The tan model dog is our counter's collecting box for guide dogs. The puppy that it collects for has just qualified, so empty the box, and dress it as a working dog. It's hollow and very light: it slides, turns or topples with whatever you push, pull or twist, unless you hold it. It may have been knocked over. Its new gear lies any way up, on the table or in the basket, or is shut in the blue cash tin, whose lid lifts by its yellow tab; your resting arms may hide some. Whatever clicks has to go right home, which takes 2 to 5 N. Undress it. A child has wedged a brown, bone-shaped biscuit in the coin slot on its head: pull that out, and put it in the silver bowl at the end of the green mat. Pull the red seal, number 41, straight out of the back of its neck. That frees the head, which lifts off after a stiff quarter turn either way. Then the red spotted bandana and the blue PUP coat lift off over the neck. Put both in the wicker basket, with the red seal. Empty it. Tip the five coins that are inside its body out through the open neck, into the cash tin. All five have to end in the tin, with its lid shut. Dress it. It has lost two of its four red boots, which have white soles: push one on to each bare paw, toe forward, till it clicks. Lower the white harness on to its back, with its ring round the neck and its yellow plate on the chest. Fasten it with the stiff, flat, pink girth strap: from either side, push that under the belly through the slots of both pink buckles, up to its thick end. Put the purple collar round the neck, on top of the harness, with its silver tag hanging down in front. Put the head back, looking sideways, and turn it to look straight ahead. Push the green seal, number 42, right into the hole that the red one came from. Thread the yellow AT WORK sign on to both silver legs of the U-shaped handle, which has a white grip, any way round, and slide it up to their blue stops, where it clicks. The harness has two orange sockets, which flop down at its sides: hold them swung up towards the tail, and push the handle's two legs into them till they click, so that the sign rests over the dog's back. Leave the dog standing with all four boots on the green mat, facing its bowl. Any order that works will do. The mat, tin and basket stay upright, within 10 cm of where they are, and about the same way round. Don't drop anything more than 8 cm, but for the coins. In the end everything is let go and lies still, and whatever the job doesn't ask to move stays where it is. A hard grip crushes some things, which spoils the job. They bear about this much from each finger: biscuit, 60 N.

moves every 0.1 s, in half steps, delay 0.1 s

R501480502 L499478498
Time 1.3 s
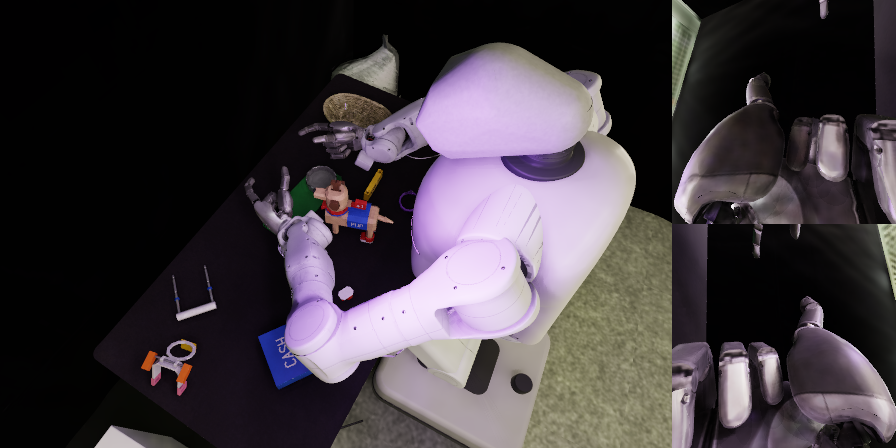C560 R483724447413495451543443430094e604680464 L460722415503488599418556509094e497681298

R502460503 L497458495
R503432510 L494430490
R504410511 L493408488
R507400515 L492396486e491462458
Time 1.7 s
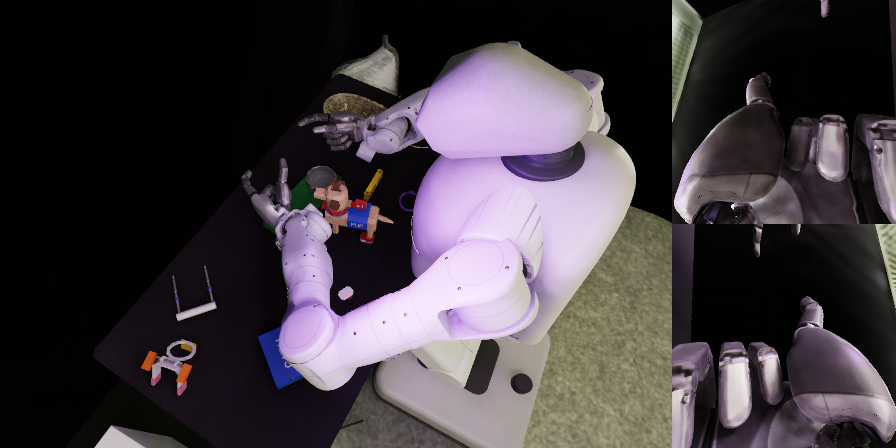C560 R484710448413495451543443430094e608674467 L459707413503488599418556509094e495675293

R508396514 L491394485e494460459
R515412517507496496500 L489414474491504505500
R521430520512494493500 L491434466486508511500
R535450528523488488500 L491456450477512516500
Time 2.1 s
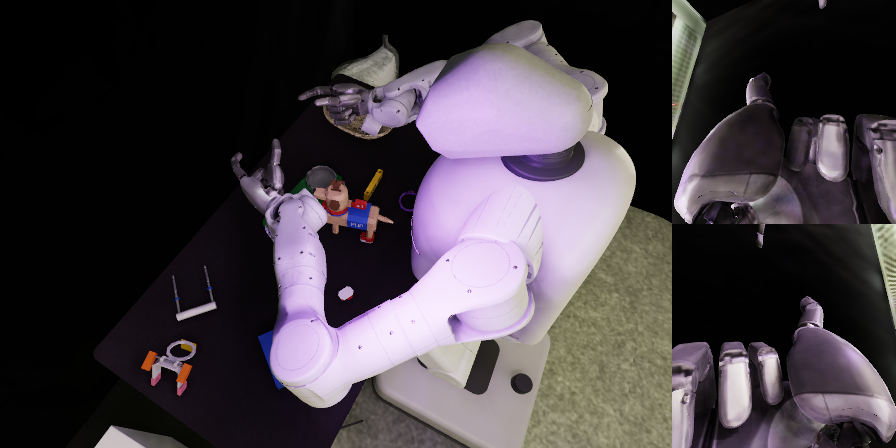C560 R487690452414500449543445429094e616663471 L458688408506494600416554509094e494664283

R546464533532482483500 L490470436468518521500
R557484541540478478500 L485490420460522526500
R565498543547474474500 L485504413453526530500
R567504546546474472500 L486510410451526532500
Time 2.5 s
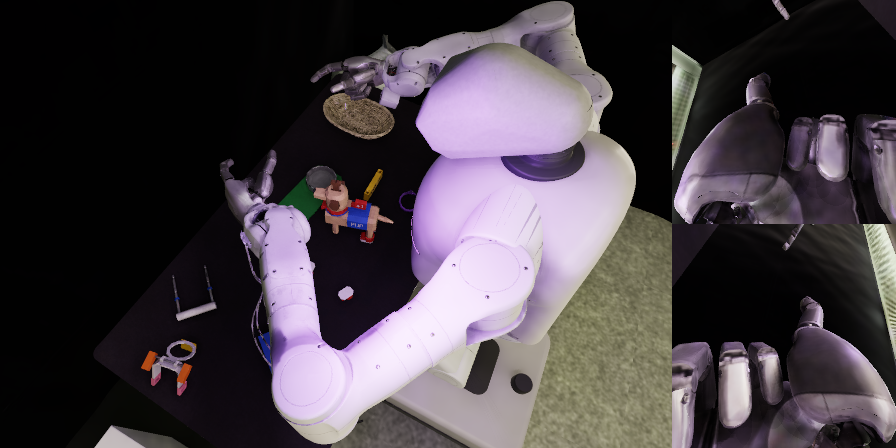C560 R499686459427530439549461422094e627653471 L456685393522526594408539510094e498652270

R566508544547474474500 L485512409454526532500
R566510544547474474500 L486512410454526532500
R565510543546472472500 L487512412451526532500
R566510544549472473500 L487512412453526530500
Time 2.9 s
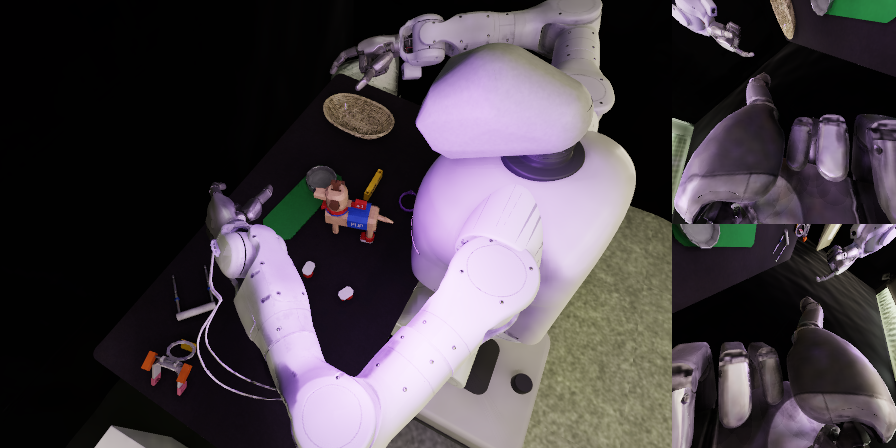C560 R514688469450565443559478422094e636649470 L453687373528564571404520520094e505646261

R568510543549474473500 L487512412453526530500
R566510540547474474500 L487512412454526532500
R564510541547472474500 L487512412454526532500
R564510541546472475500 L489510416453526530500
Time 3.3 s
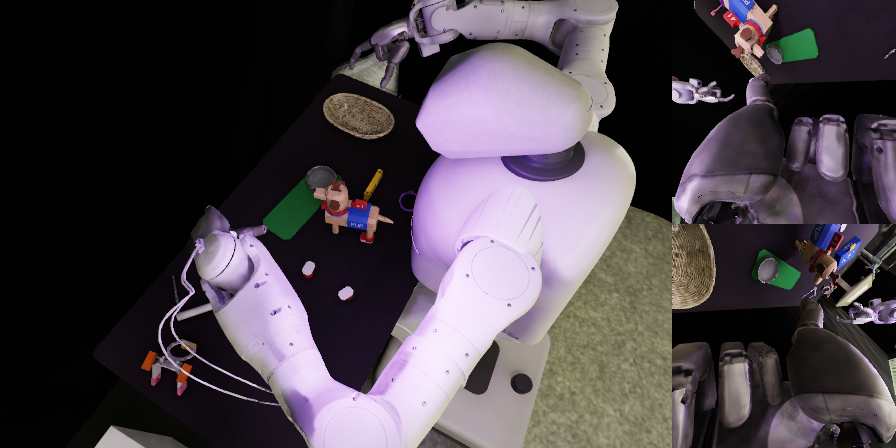C560 R529691478476591466572493431094e641647468 L451690354520590538406507535094e510645256

R563510539546474475500 L490510417455526529500
R553508531538478477500 L493510430463520524500
R544506527531482482500 L494508443470516520500
R533506520523486488500 L496506458477514516500
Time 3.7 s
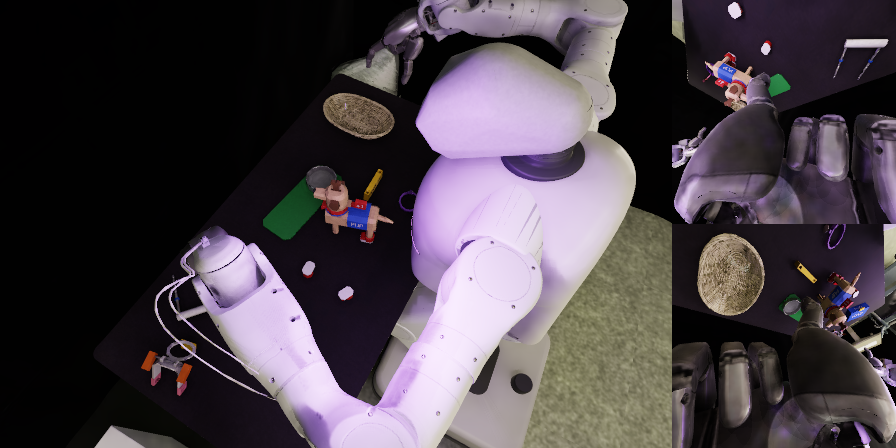C560 R541693486496600493583499444094e645647466 L449692339505600507413501549094e513645252

R524504513516490492500 L496504470483510510500
R513502506509496495500 L498502485491504505500
L500500496
hold
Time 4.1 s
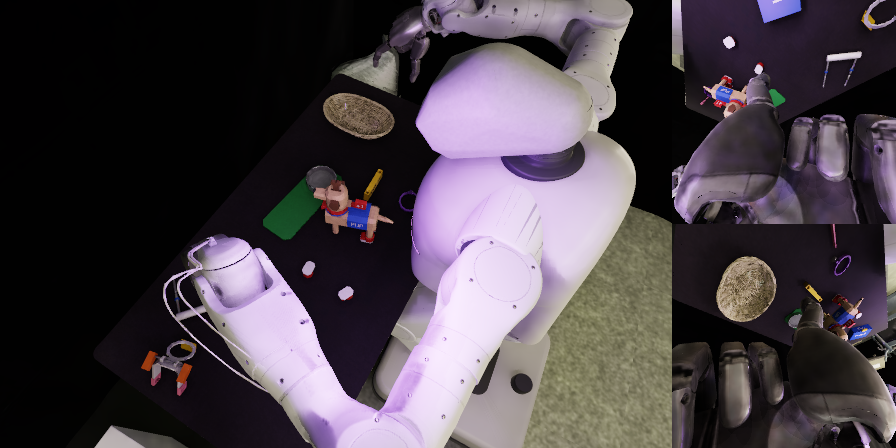C560 R544693488500600500585500447094e647647466 L448693335500600500415500552094e515645251

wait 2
L515506505502500492500
L529512510505498481500
L551522516509496469500
L566530521511496461500
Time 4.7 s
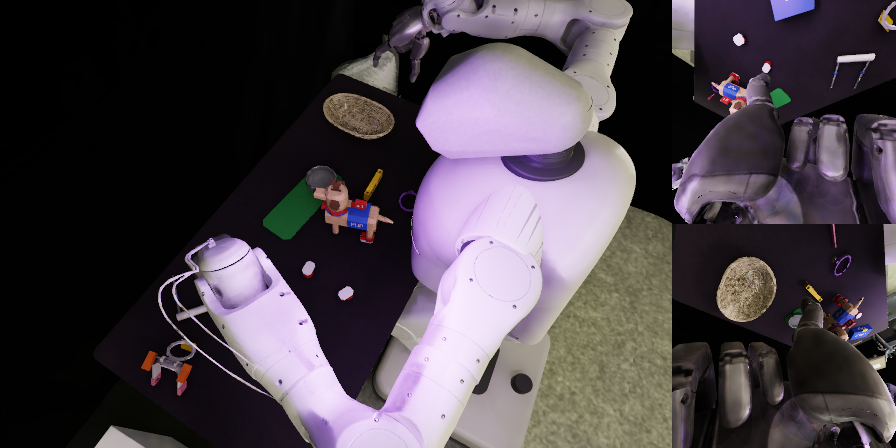C560 R544693488500600500585500447094e647647466 L455695337514599504415510551094e515645251

L582530523512494451500
L593526526514492442500
L594520525513490441500
L594514525513488441500
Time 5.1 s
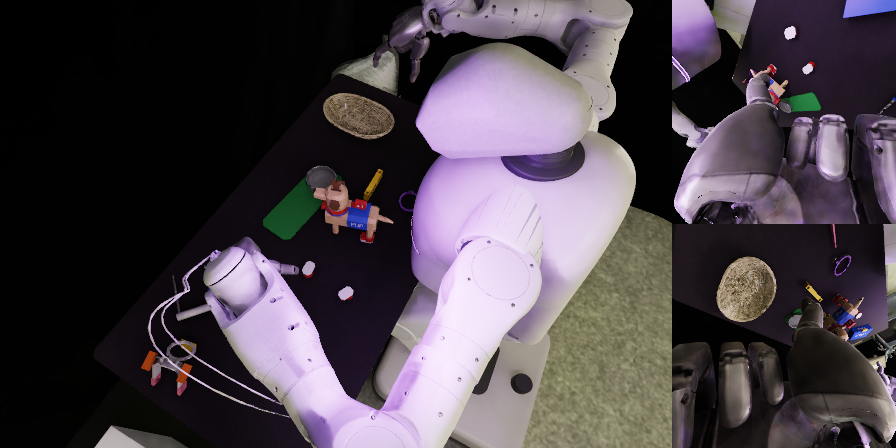C560 R544693488500600500585500447094e646647466 L474701343552584517422539549094e515645251

L589506524512488442500
L582500521511486440500
L575494520511486440495
L570490519509486441495
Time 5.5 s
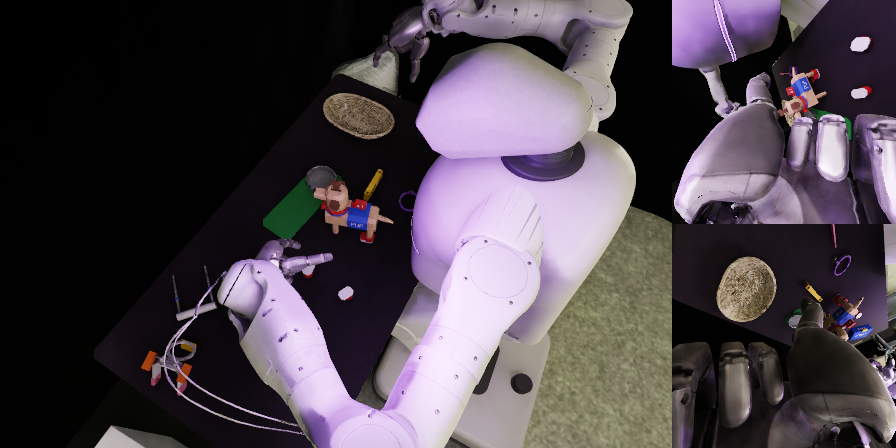C560 R544693488500600500585500447094e646647466 L493700348581550531442566547092e515646251

L562488519507484442500
L557484517509484441500
L546480514509482441500
L537478515506482440500
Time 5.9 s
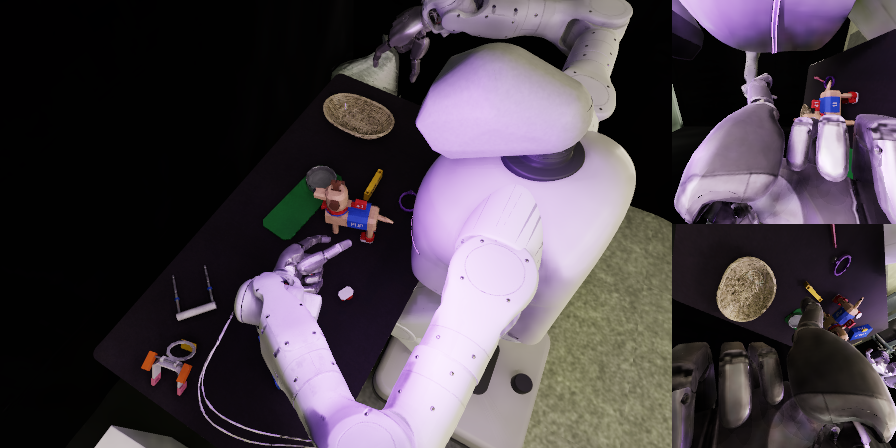C560 R544693488500600500585500447094e646647466 L505696352590507544471583547090e515646251

L527478514505480441494
L519478512505480441494
L511480510506480443500
L506482510506478443500
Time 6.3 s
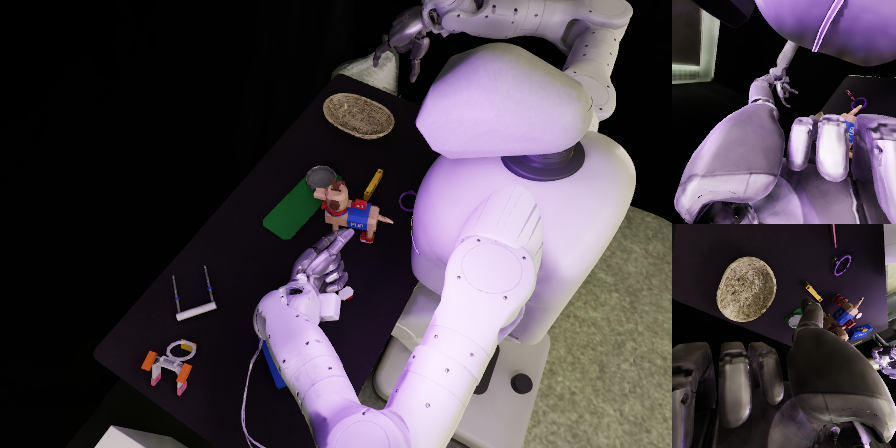C560 R544693488500600500585500447094e646647466 L509691355576466556502587549084e516647251

L495486508505478441500
L487488505505478441500
L481494500504476444494
L476502496502474445494
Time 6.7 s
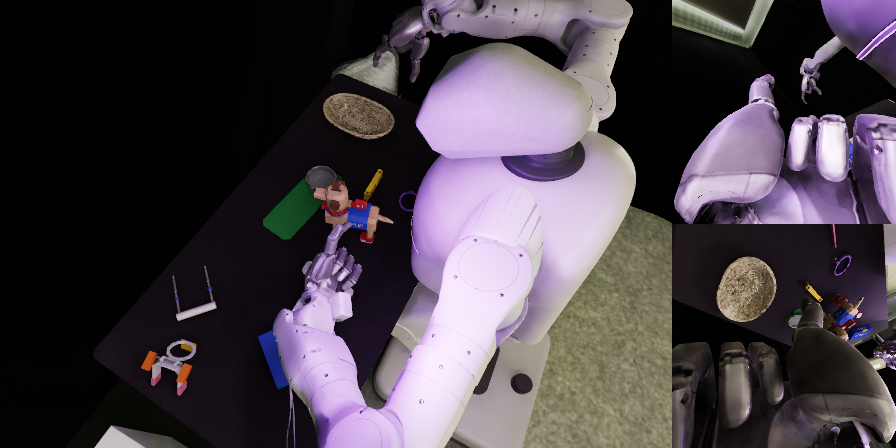C560 R544693488500600500585500447094e646647466 L507688356542437565530578555080e516648251

L471508494503472442500
L467512492503472442500
L465522484502472445500
L463530480501472448500
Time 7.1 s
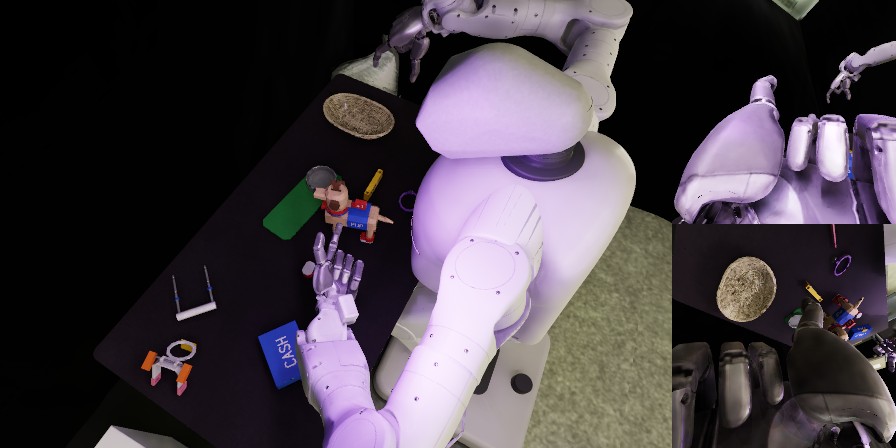C560 R544693488500600500585500447094e646647466 L499691354497427568547559565078e516648251

L463538473501470448495
L464546468500468446495
L467554464499466447500
L468560458498464450500
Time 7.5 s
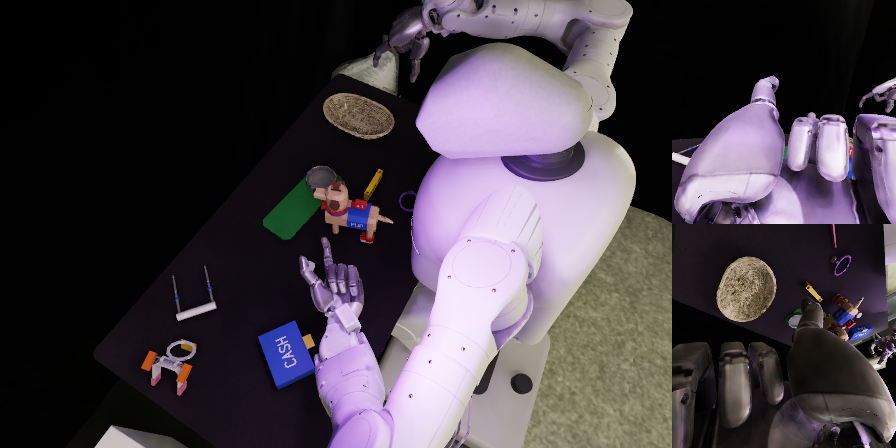C560 R544693488500600500585500447094e646647466 L491701347452438562549539578073e516649250

L475570450498464450500
L481578444498464450500
L489584439496464454500
L496586435493464457500
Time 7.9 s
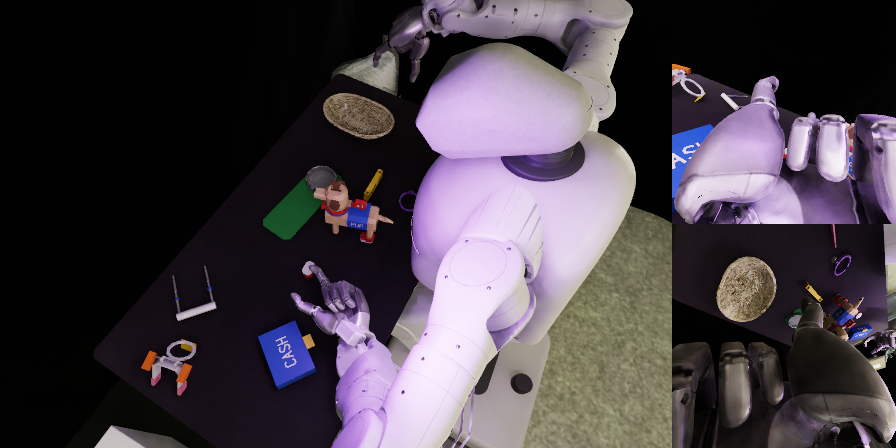C560 R544693488500600500585500447094e646647466 L486717335418464544537524590073e516651251

L504588432491464458500
L509588429492464460500
L516580430493466465500
L524574432490468468500
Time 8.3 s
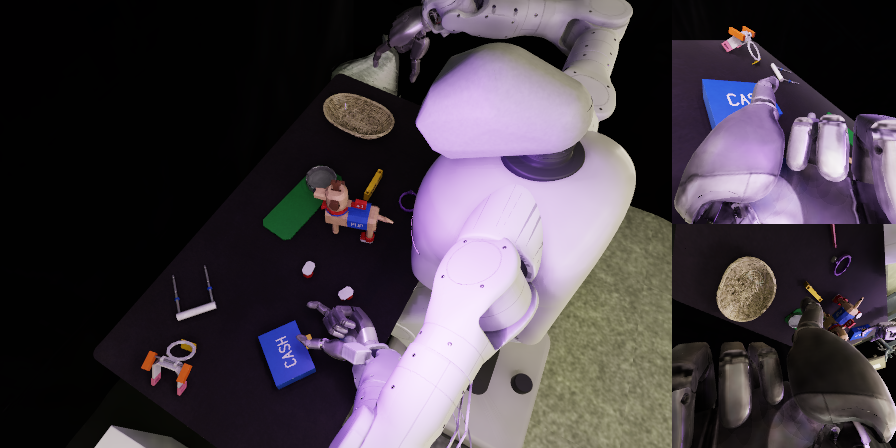C560 R544693488500600500585500447094e646647466 L487736320402493519517521596073e514654253

L523560444492474475500
L520548455495480480500
L514534468496486486500
L510526478497490490500
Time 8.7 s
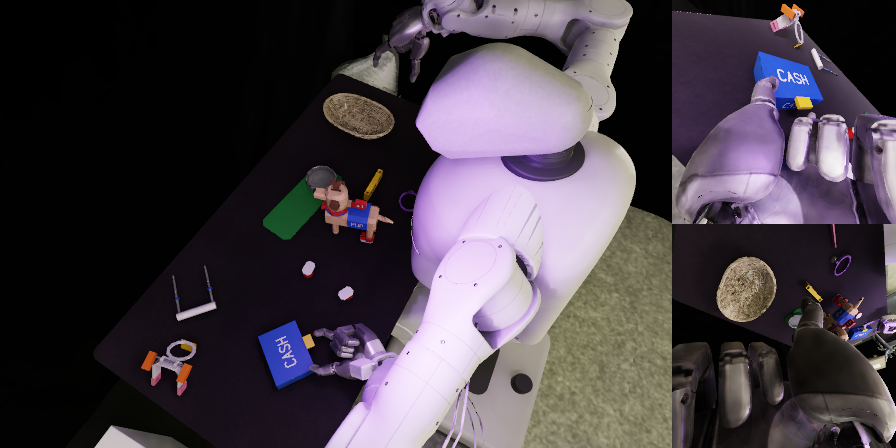C560 R544693488500600500585500447094e646647466 L491747309401510503505524597073e513656253

L504514488499496494500
Le509498492
hold
hold
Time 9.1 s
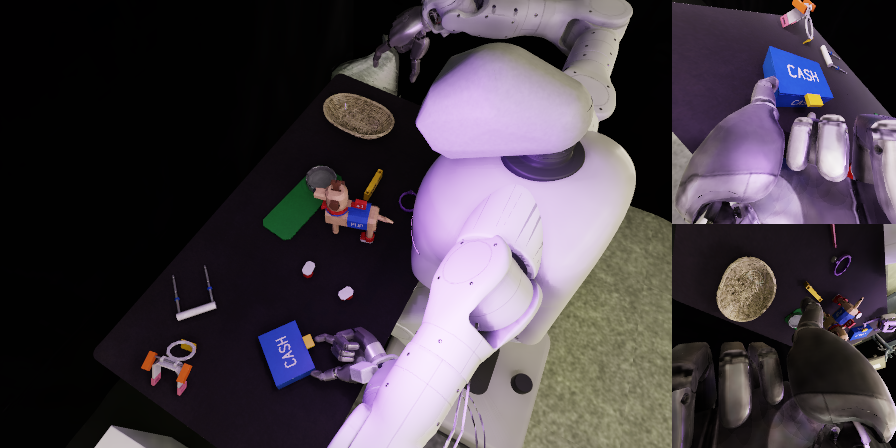C560 R544693488500600500585500447094e646647466 L492749308401513501504525597073e514657253

hold
hold
hold
hold
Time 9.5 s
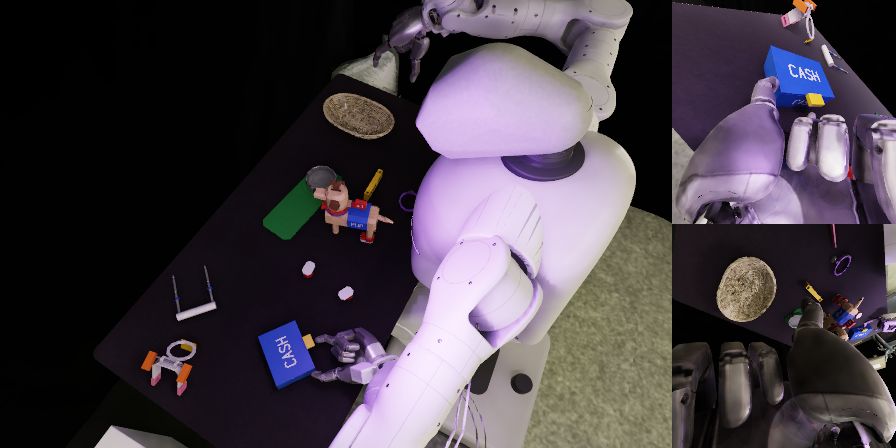C560 R544693488500600500585500447094e646647466 L492749308401513501504525597073e514656253

L484496493
L467492485
L471476487
L484460493
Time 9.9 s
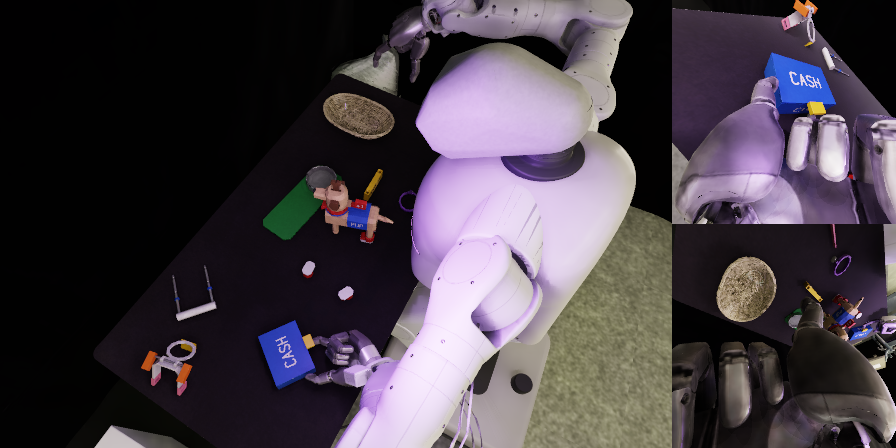C560 R544693488500600500585500447094e646647466 L487746306401513501505525597073e517651251

L487442494
L485428490
L475426485
L465430481
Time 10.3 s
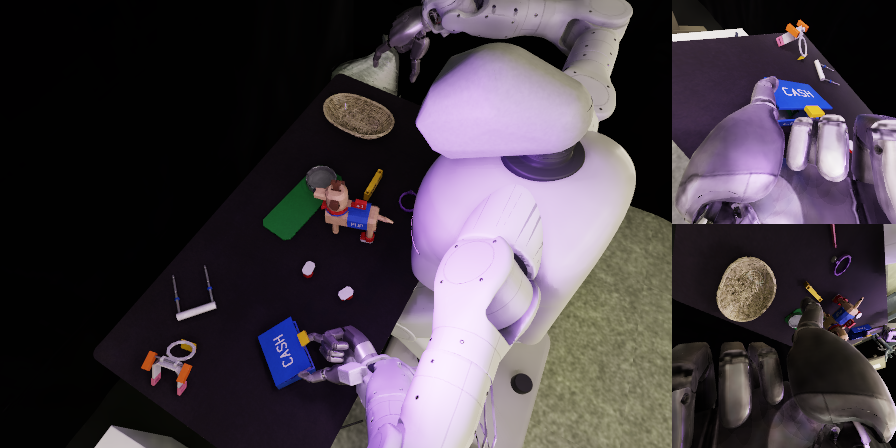C560 R544693488500600500585500447094e646647466 L484732304401513501505525597073e526640245

L453438477
L447446474
L439456469
L434466467
